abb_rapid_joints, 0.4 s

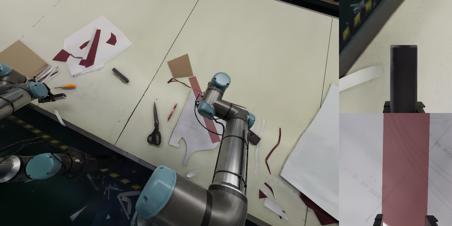R joints 88 -61 87 -115 -90 -43, 663 -246 112, 0 1 -100, -66 75 0, 52. L joints 121 -85 125 -130 -90 83, 302 692 77, 0 0 -100, 78 62 0, 30. Camera 294 -178 920, 28 13 -95, 42 -91 0
T_ROB_R: MoveAbsJ [87.6,-61.3,86.7,-115.4,-89.9,-43.4], vmax, fine, tool0;
T_ROB_R: g_MoveTo 52.2;
T_ROB_L: MoveAbsJ [121.4,-85.2,125.2,-130.0,-89.9,83.2], vmax, fine, tool0;
T_ROB_L: g_MoveTo 30.0;

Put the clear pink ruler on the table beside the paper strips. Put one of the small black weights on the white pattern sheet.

T_ROB_R: MoveAbsJ [83.0,-59.9,84.6,-114.7,-89.9,-47.9], vmax, fine, tool0;
T_ROB_R: g_MoveTo 40.5;
T_ROB_L: MoveAbsJ [109.0,-90.0,130.2,-130.2,-89.9,70.8], vmax, fine, tool0;
T_ROB_L: g_MoveTo 7.6;
